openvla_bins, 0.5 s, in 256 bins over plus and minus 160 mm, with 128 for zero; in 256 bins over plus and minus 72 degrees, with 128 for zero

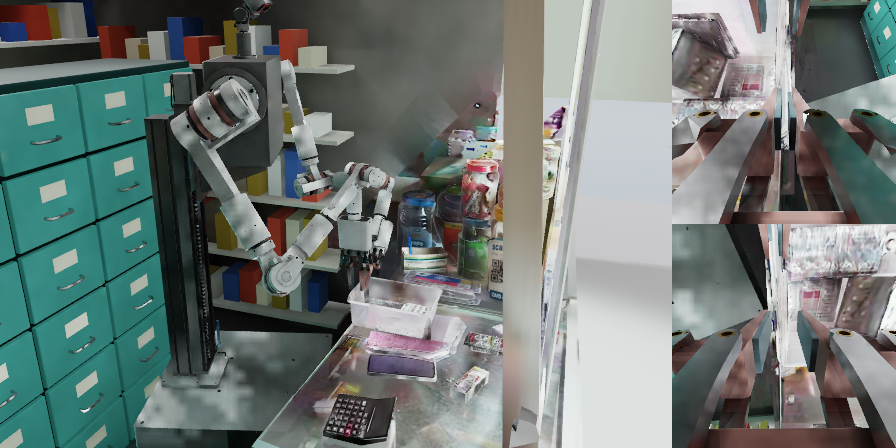R 57 164 1584, 4 94 33, 92 9 -39, 24. L 79 167 1656, -25 91 -33, -93 -12 35, 4. Base. Camera 811, 0 -94 -34

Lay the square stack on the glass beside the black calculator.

135 133 125 132 124 138 44 128 128 128 128 128 128 0 128 128 128
